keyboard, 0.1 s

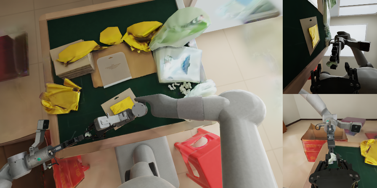R -240 579 -72, -90 14 -42, -42 0 91, 22. L -266 578 -85, 90 14 42, 12 -99 6, 70. Camera 703, -1 98 19, 100 1 0

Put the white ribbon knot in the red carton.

R> x22 L> d3 f3 w2
